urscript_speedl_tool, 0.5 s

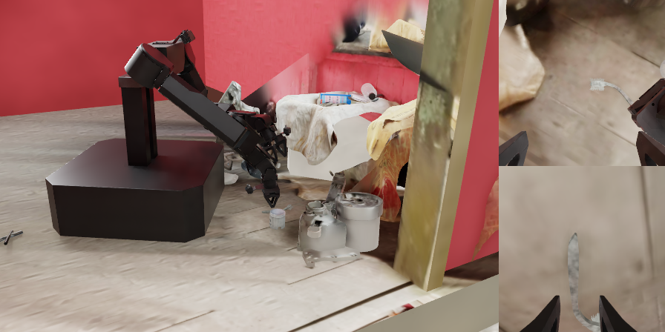R 97 834 1813, 11 99 13, -15 -11 98, 30. L 136 657 1919, 45 85 -27, -51 0 -86, 83. Camera 877, 0 34 94, 100 0 0

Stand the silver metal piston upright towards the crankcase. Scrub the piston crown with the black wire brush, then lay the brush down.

speedl(in_tool([0.000, 0.006, -0.082, 0.00, 0.00, 0.00]), a=5) # right
rq_move(177) # right
speedl(in_tool([0.002, 0.002, -0.001, 0.00, 0.00, 0.00]), a=5) # left
rq_move(38) # left
